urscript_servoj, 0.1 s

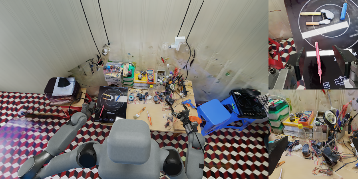R joints -100 63 73 132 41 -31 -26, 421 -334 325, 93 26 -27, 26 -97 -4, 100. L joints 109 -24 -62 -131 -80 41 -18, 417 329 211, 66 -13 -74, -20 -98 -1, 45. Camera -89 -25 1337, 53 4 -85, 7 -100 0
servoj([-1.7411, 1.1008, 1.2670, 2.3035, 0.7216, -0.5477, -0.4599]) # right
rq_move(0) # right
servoj([1.8979, -0.4134, -1.0856, -2.2925, -1.3905, 0.7197, -0.3209]) # left
rq_move(141) # left

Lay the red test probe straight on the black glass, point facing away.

servoj([1.7959, -0.0113, -0.8274, -2.1851, -1.7644, 0.5891, -0.5225]) # left
rq_move(175) # left
